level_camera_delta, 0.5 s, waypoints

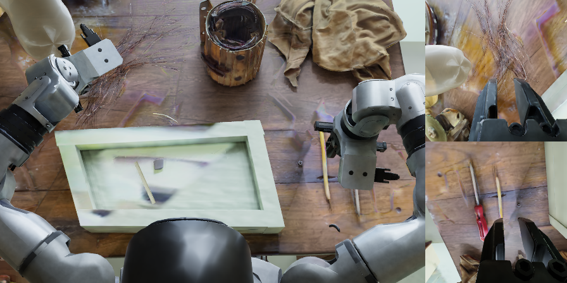R 222 723 235, 0 100 -7, -100 0 8, 18. L -216 737 376, 3 90 43, 49 37 -79, 19. Camera 857, 2 94 33, 100 -2 0

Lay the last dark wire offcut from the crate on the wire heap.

R500500500500500500499 L502498500500500499501
